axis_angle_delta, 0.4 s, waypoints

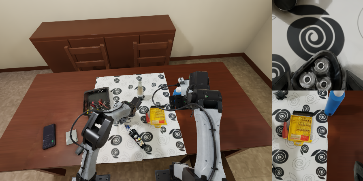R 277 -266 326, 51 0 -86, 3 -100 2, 97. L 394 58 19, 37 38 -85, 71 -70 -1, 67. Camera -66 -39 876, 62 -2 -78, -7 -100 -3

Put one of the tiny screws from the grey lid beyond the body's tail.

right position: 0.0 0.0 0.0; rotation: 0.69 -0.72 -0.07 0.2; gripper: 9.8
left position: 0.2 0.5 4.3; rotation: -0.66 -0.40 0.64 0.5; gripper: 6.8
